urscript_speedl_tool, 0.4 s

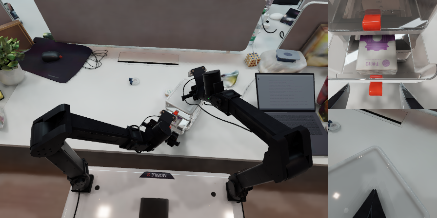R 143 660 545, -29 64 72, 93 0 38, 0. L 30 749 393, 41 63 66, 84 2 -54, 59. Camera 828, 2 83 55, 100 -2 0

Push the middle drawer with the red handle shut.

speedl(in_tool([0.000, 0.000, 0.000, 0.00, 0.00, 0.00]), a=5) # right
rq_move(255) # right
speedl(in_tool([0.036, -0.001, 0.052, 0.00, 0.14, 0.01]), a=5) # left
rq_move(81) # left
